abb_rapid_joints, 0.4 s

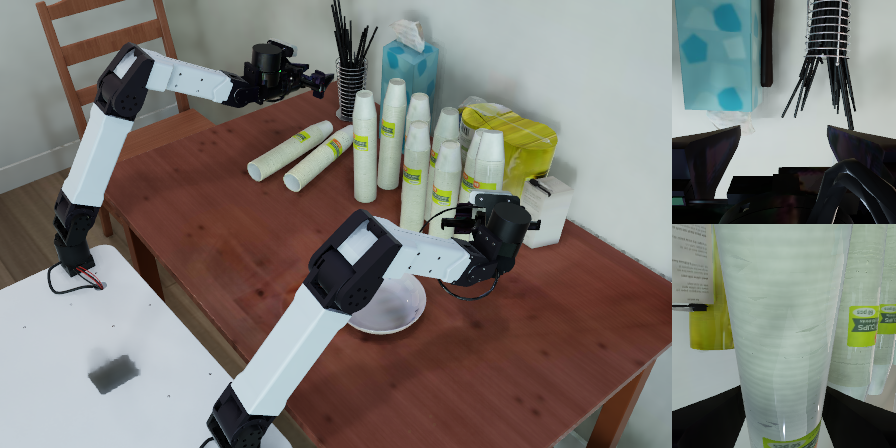R joints -9 130 96 23 -52 -11, 609 -239 202, 69 71 -12, -72 70 -2, 47. L joints -4 122 92 21 -12 -4, 638 311 238, 97 17 -16, -17 98 -3, 77. Camera -237 -854 988, 48 60 -64, 78 -62 0
T_ROB_R: MoveAbsJ [-8.8,130.3,96.2,22.8,-51.9,-11.5], vmax, fine, tool0;
T_ROB_R: g_MoveTo 46.7;
T_ROB_L: MoveAbsJ [-4.4,121.9,92.2,20.9,-11.7,-4.2], vmax, fine, tool0;
T_ROB_L: g_MoveTo 76.9;

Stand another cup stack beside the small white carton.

T_ROB_R: MoveAbsJ [-7.1,144.6,108.0,39.6,-47.1,-0.8], vmax, fine, tool0;
T_ROB_R: g_MoveTo 28.4;
T_ROB_L: g_MoveTo 77.9;
